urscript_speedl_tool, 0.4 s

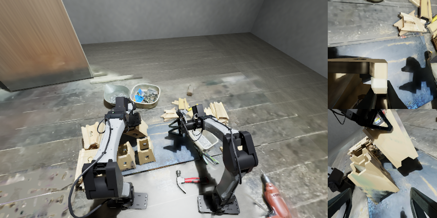R 51 666 445, -97 24 -7, 5 49 87, 75. L -139 653 486, 28 80 53, 93 -35 4, 12. Camera 862, 1 75 67, 100 -2 0

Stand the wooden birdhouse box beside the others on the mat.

speedl(in_tool([0.050, 0.027, -0.079, -0.06, 0.18, 0.58]), a=5) # right
rq_move(92) # right
speedl(in_tool([0.015, 0.079, 0.034, -0.56, 0.07, -0.40]), a=5) # left
rq_move(255) # left
